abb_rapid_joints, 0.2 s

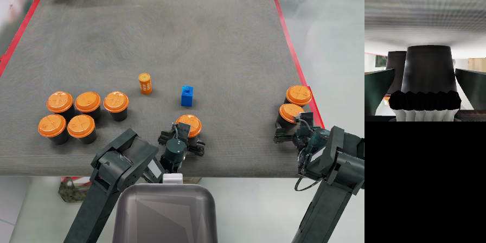R joints -27 136 61 55 -31 -10, 513 -411 37, 93 11 -35, -11 99 1, 87. L joints -39 139 59 60 -17 -4, 464 -23 29, 89 -29 -35, 31 95 0, 87. Camera -17 -1 842, 55 0 -84, 2 -100 2
T_ROB_R: MoveAbsJ [-27.4,136.1,60.8,55.3,-31.0,-10.0], vmax, fine, tool0;
T_ROB_R: g_MoveTo 86.7;
T_ROB_L: MoveAbsJ [-39.0,139.5,59.4,60.0,-17.3,-4.4], vmax, fine, tool0;
T_ROB_L: g_MoveTo 86.6;

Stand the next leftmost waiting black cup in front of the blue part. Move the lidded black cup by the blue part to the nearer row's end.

T_ROB_R: MoveAbsJ [-25.7,139.1,65.4,53.6,-28.9,-9.3], vmax, fine, tool0;
T_ROB_R: g_MoveTo 87.2;
T_ROB_L: MoveAbsJ [-39.0,139.9,60.4,59.0,-16.7,-4.0], vmax, fine, tool0;
T_ROB_L: g_MoveTo 87.4;
